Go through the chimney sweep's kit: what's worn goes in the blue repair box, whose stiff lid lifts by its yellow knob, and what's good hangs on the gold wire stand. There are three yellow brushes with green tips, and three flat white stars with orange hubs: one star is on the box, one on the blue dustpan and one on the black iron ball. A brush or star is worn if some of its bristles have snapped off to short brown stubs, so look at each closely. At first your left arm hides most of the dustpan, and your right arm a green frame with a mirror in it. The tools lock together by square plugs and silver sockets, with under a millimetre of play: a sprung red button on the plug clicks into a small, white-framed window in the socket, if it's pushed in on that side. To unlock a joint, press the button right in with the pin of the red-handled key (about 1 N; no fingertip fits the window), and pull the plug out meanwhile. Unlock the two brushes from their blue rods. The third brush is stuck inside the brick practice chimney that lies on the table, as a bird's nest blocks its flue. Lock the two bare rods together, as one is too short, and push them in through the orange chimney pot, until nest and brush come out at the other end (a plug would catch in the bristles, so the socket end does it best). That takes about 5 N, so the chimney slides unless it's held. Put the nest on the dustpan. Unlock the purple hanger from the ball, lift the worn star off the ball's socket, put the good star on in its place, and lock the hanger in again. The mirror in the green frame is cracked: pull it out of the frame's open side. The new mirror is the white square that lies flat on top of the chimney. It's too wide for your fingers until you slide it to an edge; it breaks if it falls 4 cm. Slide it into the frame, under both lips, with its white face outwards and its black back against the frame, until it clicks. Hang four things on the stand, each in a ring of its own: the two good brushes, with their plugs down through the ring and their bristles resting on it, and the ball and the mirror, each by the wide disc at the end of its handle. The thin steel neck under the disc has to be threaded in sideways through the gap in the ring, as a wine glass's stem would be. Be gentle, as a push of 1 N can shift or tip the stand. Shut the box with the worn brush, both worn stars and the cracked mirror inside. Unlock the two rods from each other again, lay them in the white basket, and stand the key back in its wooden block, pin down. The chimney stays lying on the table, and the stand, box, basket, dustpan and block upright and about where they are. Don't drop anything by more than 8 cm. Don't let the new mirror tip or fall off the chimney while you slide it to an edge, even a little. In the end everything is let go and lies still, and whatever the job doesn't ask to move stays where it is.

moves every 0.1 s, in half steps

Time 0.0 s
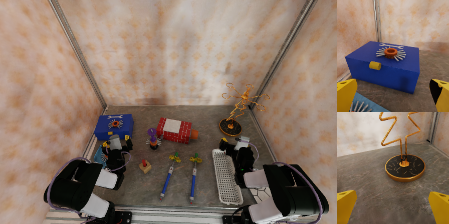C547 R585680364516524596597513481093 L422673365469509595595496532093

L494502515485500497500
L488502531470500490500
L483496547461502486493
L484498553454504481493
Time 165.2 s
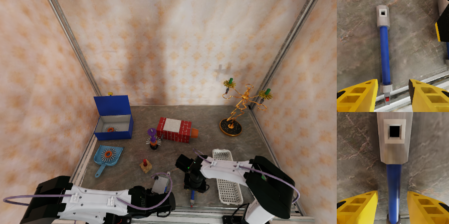C547 R524704307498600493598500479037 L488693298529586541594483469040

R502504497
R502504497
R504504498
R504502498
R504502498
R504502498
R504502498
R504502498
R504502498
R504502498
R504502498
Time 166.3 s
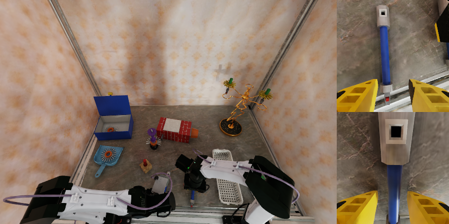C547 R525704307498600493598500480037 L488693298529586541594483469040

R504502498
hold
hold
R500500500500500500469
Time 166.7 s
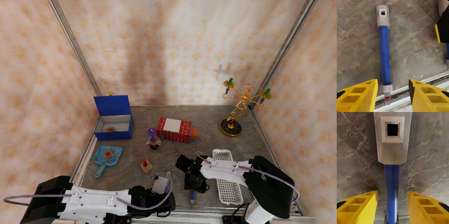C547 R525704307499600493598500480029 L488693298529586541594483469040

R499498502500500500469
R499498502500500500485
R500498500500500500493
R500498500500500500493
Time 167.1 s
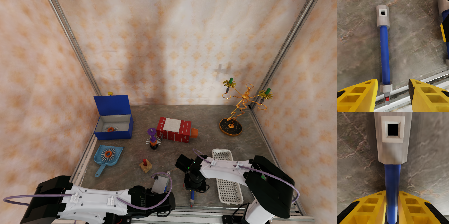C547 R525704307499600493598500480014 L488693298529586541594483469040

R500498500500500500494
R500498500
R498498499
R500498500
R500500500
R500466500
R500434500
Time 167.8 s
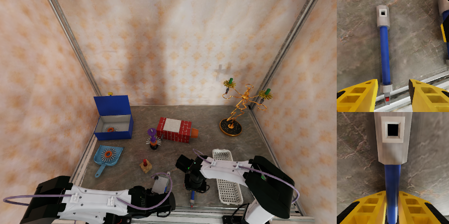C547 R525703306499600493598499480014 L488693298529586541594483470040

R505428521500512500490
R511432540502524501490
R523456556500538500490
R533474564500548497490
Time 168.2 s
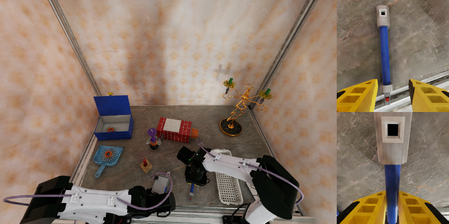C547 R525696314496600494595502470014 L488693298529586541594483470040

R532482568498550499490
R528490570497552498490
R525494570497552498490
R525496570497552498490
